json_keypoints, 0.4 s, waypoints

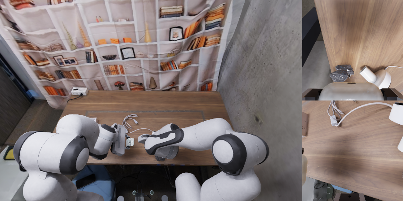R 367 -56 168, 11 52 -85, 5 -85 -52, 0. L 386 80 161, 5 -71 -70, 100 7 0, 60. Camera -130 -68 1141, 67 0 -74, 0 -100 0
{"right": {"points": [353.8, -118.9, 269.9, 366.5, -47.9, 173.5, 367.5, -65.0, 163.1]}, "left": {"points": [380.0, 165.4, 244.6, 426.0, 82.7, 160.6, 345.9, 77.1, 160.7]}}

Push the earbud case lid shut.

{"right": {"points": [379.9, -104.8, 229.2, 374.5, -7.9, 157.8, 375.7, -21.0, 142.8]}, "left": {"points": [369.5, 146.6, 253.3, 414.7, 65.5, 168.7, 341.1, 58.3, 168.6]}}
